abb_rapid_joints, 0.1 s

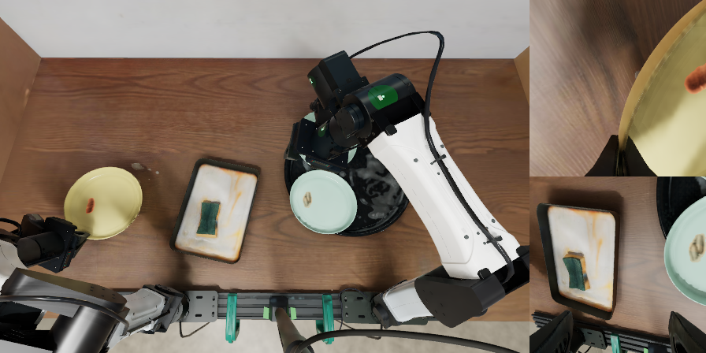R joints 28 100 106 -82 -17 40, 295 -36 249, 6 36 -93, -17 -92 -37, 59. L joints 66 88 59 -59 21 -1, 157 467 100, 34 -11 -93, 87 -35 36, 3. Camera 65 35 786, 34 0 -94, 1 -100 0
T_ROB_R: MoveAbsJ [28.4,99.6,105.6,-82.2,-17.4,40.1], vmax, fine, tool0;
T_ROB_R: g_MoveTo 59.4;
T_ROB_L: MoveAbsJ [66.2,87.6,58.5,-58.8,21.4,-1.3], vmax, fine, tool0;
T_ROB_L: g_MoveTo 3.0;

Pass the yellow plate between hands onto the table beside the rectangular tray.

T_ROB_R: g_MoveTo 60.3;
T_ROB_L: MoveAbsJ [67.9,91.3,54.1,-54.2,22.1,0.0], vmax, fine, tool0;
T_ROB_L: g_MoveTo 0.0;
